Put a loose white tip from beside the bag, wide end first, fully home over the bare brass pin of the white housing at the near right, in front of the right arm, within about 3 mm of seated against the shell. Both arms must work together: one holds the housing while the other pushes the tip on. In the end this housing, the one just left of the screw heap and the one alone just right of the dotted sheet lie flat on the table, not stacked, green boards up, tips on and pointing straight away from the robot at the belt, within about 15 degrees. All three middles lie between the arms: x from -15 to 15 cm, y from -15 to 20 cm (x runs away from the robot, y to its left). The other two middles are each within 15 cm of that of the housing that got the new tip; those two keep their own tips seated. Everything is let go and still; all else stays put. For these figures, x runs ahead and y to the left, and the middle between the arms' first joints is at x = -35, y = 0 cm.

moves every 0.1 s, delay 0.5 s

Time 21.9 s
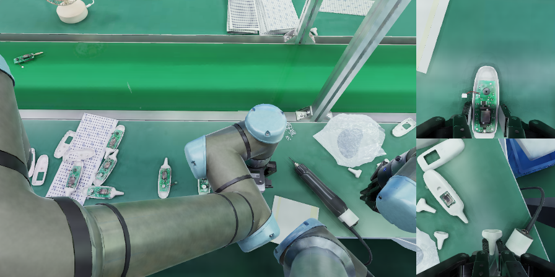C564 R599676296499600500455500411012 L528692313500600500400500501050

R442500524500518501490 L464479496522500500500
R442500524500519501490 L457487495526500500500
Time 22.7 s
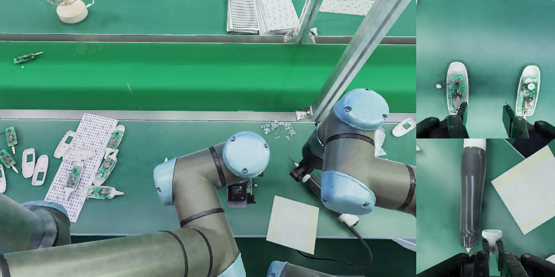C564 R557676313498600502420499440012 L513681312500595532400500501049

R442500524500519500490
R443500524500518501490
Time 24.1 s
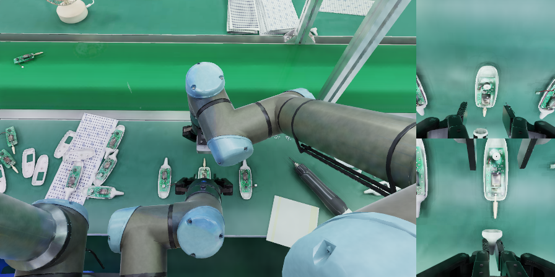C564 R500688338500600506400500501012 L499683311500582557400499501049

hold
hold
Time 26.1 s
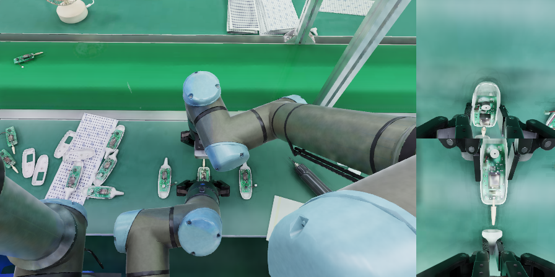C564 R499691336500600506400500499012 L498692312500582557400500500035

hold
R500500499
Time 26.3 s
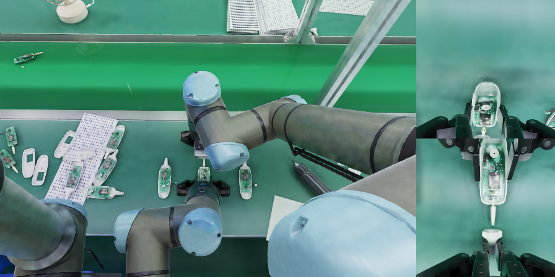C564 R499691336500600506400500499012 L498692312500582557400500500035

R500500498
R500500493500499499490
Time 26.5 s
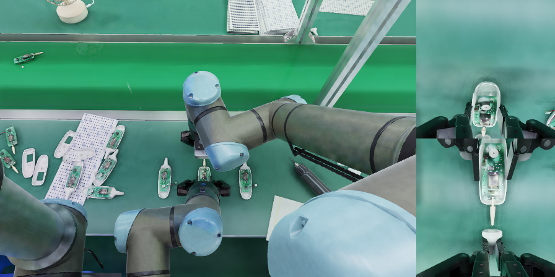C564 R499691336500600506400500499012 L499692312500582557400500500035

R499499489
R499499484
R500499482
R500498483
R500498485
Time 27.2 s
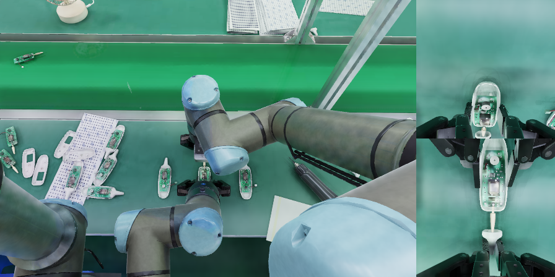C564 R499692333500600505400501498012 L499692312500582557400500500035

R500499494
R500499495
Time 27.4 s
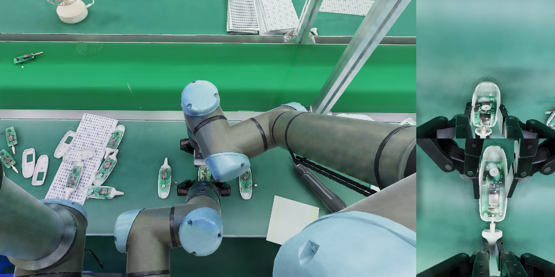C564 R499692329500600505400501498012 L499692312500582557400500500035

R500499497
hold
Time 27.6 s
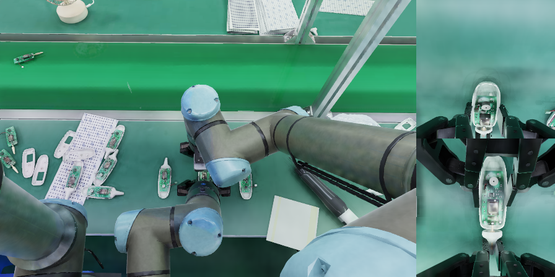C564 R499691327500600506400500498012 L499692312500582557400500500035

hold
hold
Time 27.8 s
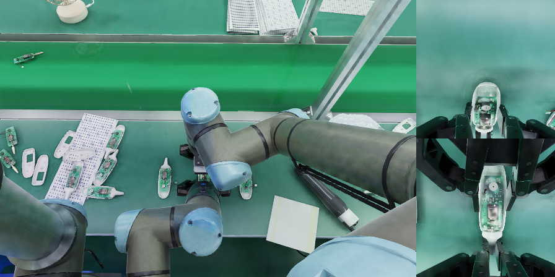C564 R499691326500600506400500498012 L499692312500582557400500500035

hold
hold
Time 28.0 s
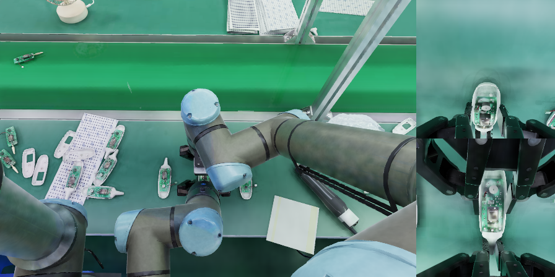C564 R499691326500600506400500499012 L499692312500582557400500500035

R500500499500500500519 L500500500500500500517
R500500500500500500519 L500500500500500500517
R500499500500500500519 L500499500500500500517
R499498500500500500510 L500499499500500500511
R499489501 L500491494
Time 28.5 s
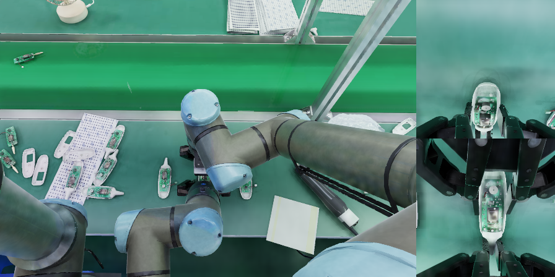C564 R499691326500600506400500499012 L499692312500582557400500500035

R499480501 L500483489
R500466505 L500470482
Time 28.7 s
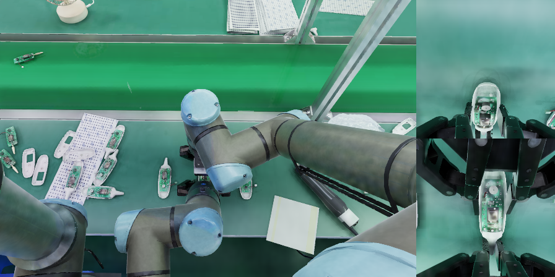C564 R499691325500600506400500499020 L499692312500582557400500500041

R500459508 L500464478
R500455512 L501461476
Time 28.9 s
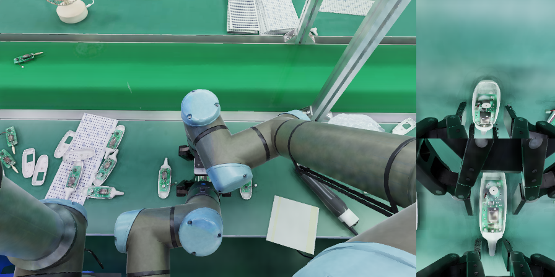C564 R499691325501600506400501498031 L499691312500582557400500500052

R500457513 L500463477
R500470511 L500474483
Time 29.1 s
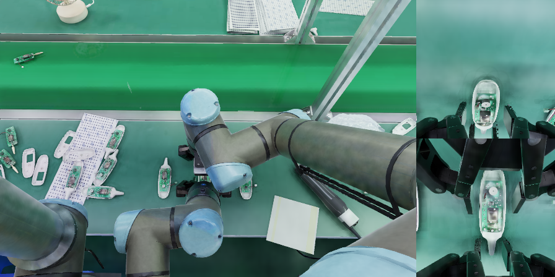C564 R499687325501600506400501498030 L499687309500582557400500500052

R500481508 L500484490
R500493503 L500495496
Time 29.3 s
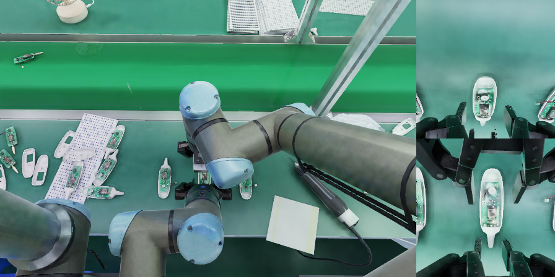C564 R499679327501600506400501498030 L499681305500582557400500500052

R500496502 L500498498
hold
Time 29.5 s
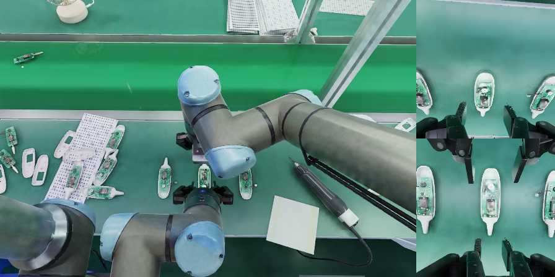C564 R499674328501600506400501498030 L499676302500582558400500500052

hold
hold
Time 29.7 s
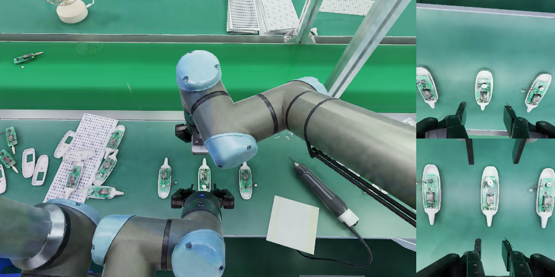C564 R499670330501600506400501498030 L499672300500582558400500500052

hold
hold
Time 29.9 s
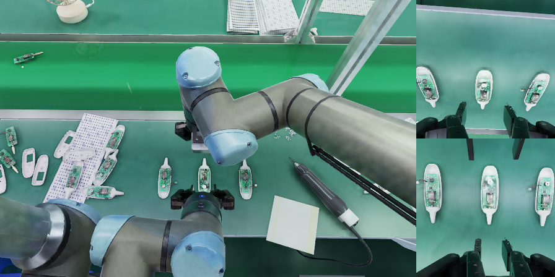C564 R499669330500600506400501498030 L499672300500582558400500500052

hold
hold
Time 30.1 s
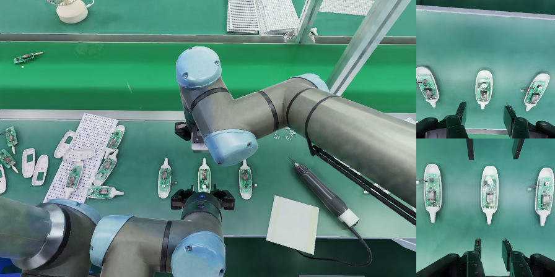C564 R498669330500600506400501498030 L499672300500582558400500500052

hold
hold
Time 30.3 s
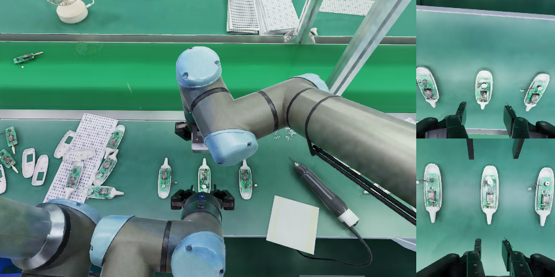C564 R499669330500600506400500498030 L499672300500582558400500500052

hold
hold
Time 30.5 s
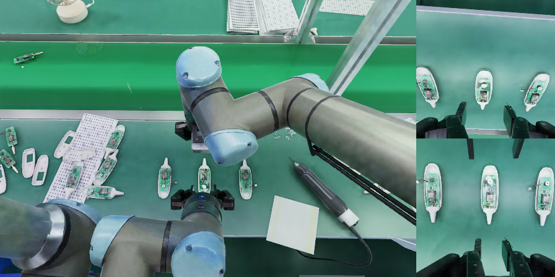C564 R499669330500600506400500499030 L499672299500582558400500500052

hold
hold
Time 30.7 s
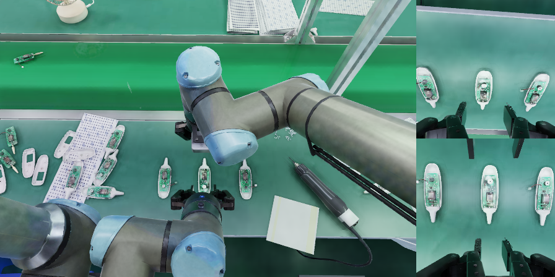C564 R499669330500600506400500499030 L499672299500582557400500500052

done
